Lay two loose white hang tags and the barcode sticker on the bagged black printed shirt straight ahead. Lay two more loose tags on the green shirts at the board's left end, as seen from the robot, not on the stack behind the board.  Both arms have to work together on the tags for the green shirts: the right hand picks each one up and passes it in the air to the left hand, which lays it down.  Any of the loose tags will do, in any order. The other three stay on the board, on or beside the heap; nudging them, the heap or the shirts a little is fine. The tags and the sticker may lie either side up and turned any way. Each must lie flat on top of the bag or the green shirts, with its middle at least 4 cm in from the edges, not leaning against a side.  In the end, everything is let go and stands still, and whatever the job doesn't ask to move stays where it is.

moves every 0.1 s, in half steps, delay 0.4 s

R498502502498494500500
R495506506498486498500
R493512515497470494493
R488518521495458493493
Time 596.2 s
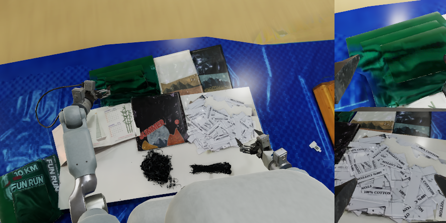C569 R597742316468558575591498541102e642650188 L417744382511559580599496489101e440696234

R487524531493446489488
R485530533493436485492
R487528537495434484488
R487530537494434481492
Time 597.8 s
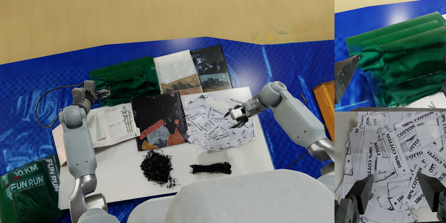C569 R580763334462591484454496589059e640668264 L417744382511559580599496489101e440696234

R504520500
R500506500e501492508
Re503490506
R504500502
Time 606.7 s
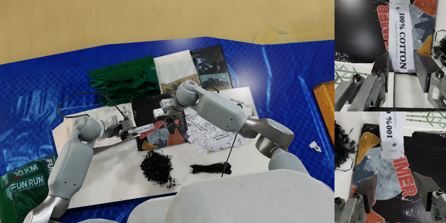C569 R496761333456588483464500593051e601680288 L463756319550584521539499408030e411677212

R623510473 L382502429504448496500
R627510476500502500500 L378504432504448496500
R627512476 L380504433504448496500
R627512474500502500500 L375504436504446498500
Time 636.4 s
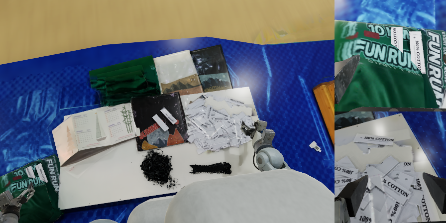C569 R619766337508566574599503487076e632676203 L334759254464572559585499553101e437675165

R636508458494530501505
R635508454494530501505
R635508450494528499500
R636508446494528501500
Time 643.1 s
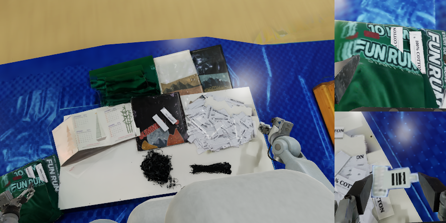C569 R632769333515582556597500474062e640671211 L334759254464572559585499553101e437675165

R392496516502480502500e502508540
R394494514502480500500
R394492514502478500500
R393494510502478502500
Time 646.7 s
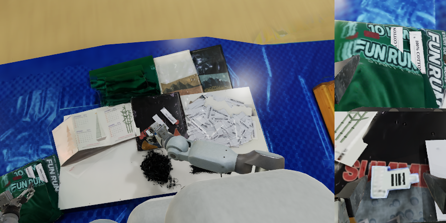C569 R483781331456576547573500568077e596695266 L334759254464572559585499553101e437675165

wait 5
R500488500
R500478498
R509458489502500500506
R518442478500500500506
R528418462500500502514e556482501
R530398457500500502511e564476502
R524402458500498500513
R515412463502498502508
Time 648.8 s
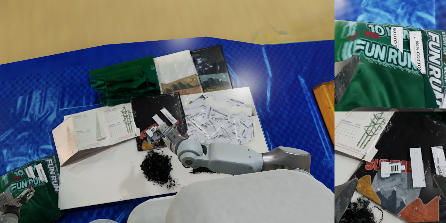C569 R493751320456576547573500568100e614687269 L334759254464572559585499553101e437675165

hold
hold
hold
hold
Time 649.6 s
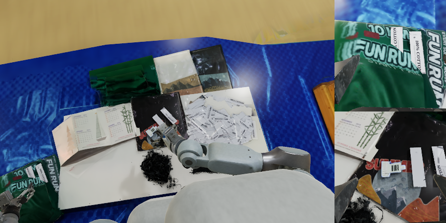C569 R493751320456576547573500568100e614687269 L334759254464572559585499553101e437675165

hold
hold
hold
hold
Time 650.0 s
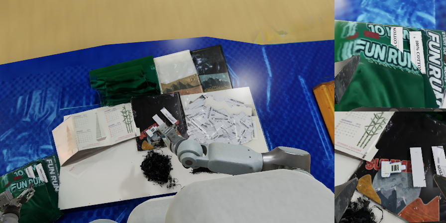C569 R493751320456576547573500568100e614687269 L334759254464572559585499553101e437675165

done
